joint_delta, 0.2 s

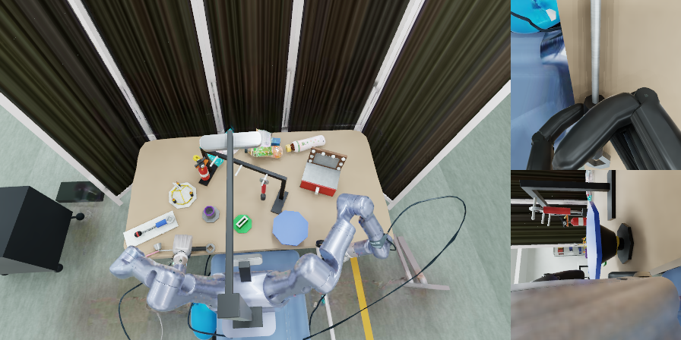R joints 58 -68 -68 -94 -103 67 164, 181 -315 89, 60 78 -16, -9 -13 -99, 27, tips -10 94 127, -24 111 150, -27 73 96, -43 81 86, -57 79 69. L joints -28 -97 21 -117 47 106 60, 212 268 10, 0 -29 -96, 100 -1 0, 20, tips 18 88 119, 43 103 141, 37 72 85, 53 78 76, 67 77 62. Camera -114 -38 1331, 48 -2 -88, -6 -100 -1

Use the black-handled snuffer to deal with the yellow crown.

R500500500500500500500505t500500500i500500500r500500500 L495537512455518506495480i500500500
